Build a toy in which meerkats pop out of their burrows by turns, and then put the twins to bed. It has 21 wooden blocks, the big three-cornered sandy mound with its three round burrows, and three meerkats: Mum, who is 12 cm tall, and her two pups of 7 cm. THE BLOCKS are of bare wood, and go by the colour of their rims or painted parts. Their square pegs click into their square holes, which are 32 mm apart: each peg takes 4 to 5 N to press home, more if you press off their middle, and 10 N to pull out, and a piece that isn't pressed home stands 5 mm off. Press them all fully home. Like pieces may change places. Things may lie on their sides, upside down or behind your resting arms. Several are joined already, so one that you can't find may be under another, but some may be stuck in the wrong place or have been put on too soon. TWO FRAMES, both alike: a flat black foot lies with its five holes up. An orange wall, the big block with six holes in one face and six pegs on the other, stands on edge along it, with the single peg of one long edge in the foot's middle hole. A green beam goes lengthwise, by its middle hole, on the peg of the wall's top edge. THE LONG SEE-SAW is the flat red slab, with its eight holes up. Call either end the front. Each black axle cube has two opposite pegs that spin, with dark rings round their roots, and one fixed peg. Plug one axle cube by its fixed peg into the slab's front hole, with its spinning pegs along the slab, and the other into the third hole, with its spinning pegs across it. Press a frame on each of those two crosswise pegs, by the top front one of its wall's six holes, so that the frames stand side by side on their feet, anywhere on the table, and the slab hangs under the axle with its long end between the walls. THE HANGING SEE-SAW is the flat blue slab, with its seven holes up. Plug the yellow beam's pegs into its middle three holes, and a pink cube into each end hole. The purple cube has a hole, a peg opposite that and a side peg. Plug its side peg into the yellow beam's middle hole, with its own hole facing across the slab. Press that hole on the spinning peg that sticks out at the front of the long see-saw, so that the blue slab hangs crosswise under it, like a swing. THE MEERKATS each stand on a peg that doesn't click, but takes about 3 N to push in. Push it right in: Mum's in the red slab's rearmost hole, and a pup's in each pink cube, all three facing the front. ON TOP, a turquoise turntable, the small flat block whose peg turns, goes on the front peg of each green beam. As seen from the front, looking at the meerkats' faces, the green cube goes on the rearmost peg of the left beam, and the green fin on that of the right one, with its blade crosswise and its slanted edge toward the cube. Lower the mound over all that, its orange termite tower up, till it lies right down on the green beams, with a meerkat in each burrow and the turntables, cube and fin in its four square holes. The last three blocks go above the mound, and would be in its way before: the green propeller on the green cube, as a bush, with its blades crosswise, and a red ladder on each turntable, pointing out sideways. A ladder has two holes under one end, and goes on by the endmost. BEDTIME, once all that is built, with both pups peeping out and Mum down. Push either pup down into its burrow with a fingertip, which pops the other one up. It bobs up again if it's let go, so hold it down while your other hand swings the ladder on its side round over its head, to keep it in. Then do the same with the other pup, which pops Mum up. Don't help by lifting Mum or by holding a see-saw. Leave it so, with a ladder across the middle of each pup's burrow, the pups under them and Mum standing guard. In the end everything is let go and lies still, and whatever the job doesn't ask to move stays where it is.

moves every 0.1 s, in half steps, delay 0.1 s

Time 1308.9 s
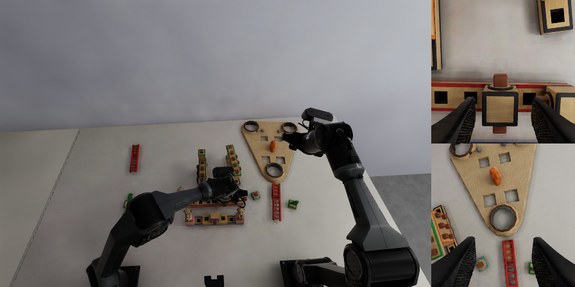C553 R568651362502585553596513476050 L506712345500597525600500503050

L495518511
L493514510
L494508508
L494504508
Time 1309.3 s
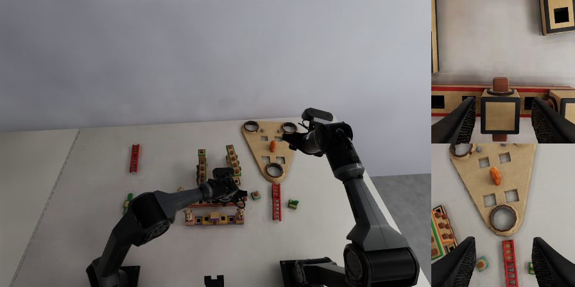C553 R568651362502585553596513476050 L506714346499597525600500503050

L494504508
L494504508
L494504508
L494504508
L494504508
L495502506
hold
